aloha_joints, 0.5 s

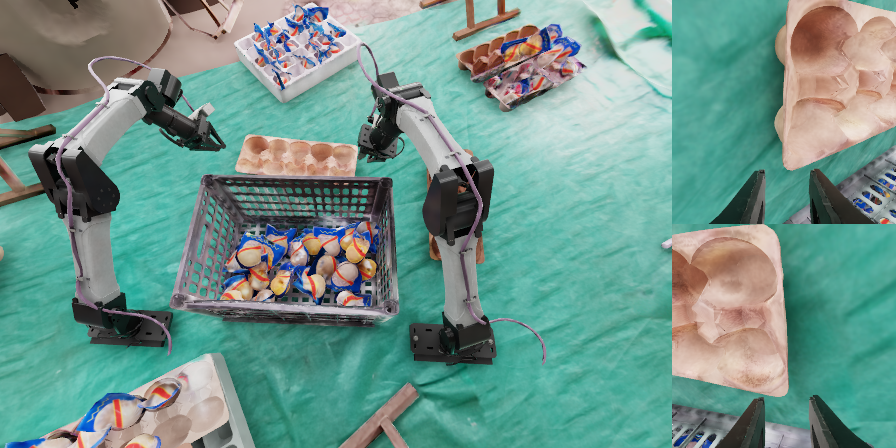R joints 19 138 130 -71 -18 28, 466 -180 112, 6 35 -93, -11 -93 -36, 23. L joints -7 141 130 -70 33 -8, 496 247 106, 6 -56 -83, -5 -83 56, 22. Camera -21 -138 788, 38 4 -92, 5 -100 -2
[-0.119, 2.466, 2.268, -1.222, 0.577, -0.133, 0.25, 0.338, 2.416, 2.274, -1.244, -0.316, 0.488, 0.25]

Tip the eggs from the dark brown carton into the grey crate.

[-0.119, 2.462, 2.291, -1.235, 0.574, -0.124, 0.26, 0.334, 2.399, 2.281, -1.249, -0.316, 0.482, 0.26]
